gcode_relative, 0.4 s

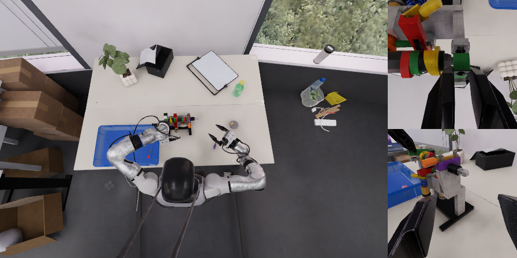R 284 -154 195, 60 80 -7, 80 -60 -1, 59. L 316 105 200, 61 5 -79, -10 99 -2, 14. Camera 19 -43 1053, 30 0 -95, 3 -100 1

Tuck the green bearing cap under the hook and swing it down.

T1 G91 G1 X0.0 Y0.0 Z0.0 A0.0 B0.0 C0.0 S59.9
T2 G91 G1 X-1.1 Y-0.1 Z-4.9 A0.7 B-4.5 C0.0 S0.0
